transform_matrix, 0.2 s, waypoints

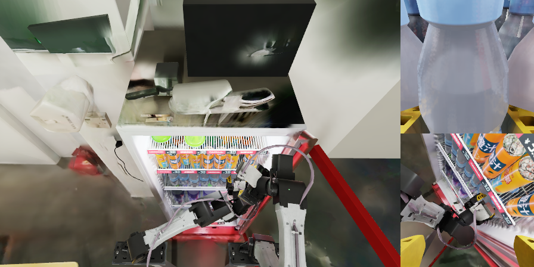R 205 -184 698, 44 38 -81, 83 -53 20, 76. L 372 -198 351, 99 2 -13, 2 -100 1, 54. Camera -99 -22 1448, 57 1 -82, 1 -100 -1
right matrix: 0.354 0.827 0.436 0.205 0.759 -0.527 0.383 -0.184 0.546 0.196 -0.814 0.698; gripper: 0.076
left matrix: 0.129 0.021 0.991 0.372 0.013 -1.000 0.020 -0.198 0.992 0.011 -0.129 0.351; gripper: 0.054

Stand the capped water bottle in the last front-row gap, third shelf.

left matrix: 0.137 -0.001 0.991 0.379 -0.005 -1.000 0.000 -0.202 0.991 -0.005 -0.137 0.340; gripper: 0.014
